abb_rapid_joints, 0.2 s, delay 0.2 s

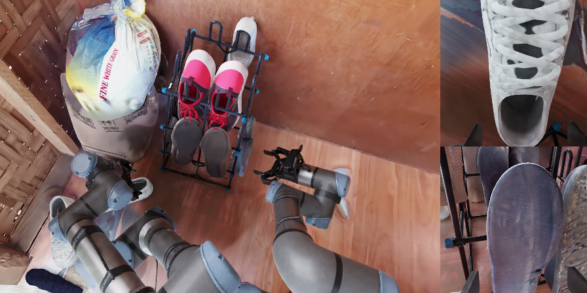R joints -94 -103 -128 -25 151 -75, 478 -145 182, 19 86 -48, 98 -20 3, 88. L joints -28 -58 -147 -75 72 -63, 279 270 98, 21 -29 -93, 81 59 -1, 87. Camera 3 -14 1227, 42 2 -91, 28 -95 11
T_ROB_R: MoveAbsJ [-94.3,-103.0,-128.0,-24.5,150.5,-75.2], vmax, fine, tool0;
T_ROB_R: g_MoveTo 87.6;
T_ROB_L: MoveAbsJ [-28.1,-57.8,-147.1,-75.0,71.6,-62.9], vmax, fine, tool0;
T_ROB_L: g_MoveTo 86.7;

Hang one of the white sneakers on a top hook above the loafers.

T_ROB_L: MoveAbsJ [-31.5,-60.5,-149.4,-67.6,74.1,-66.9], vmax, fine, tool0;
T_ROB_L: g_MoveTo 87.6;
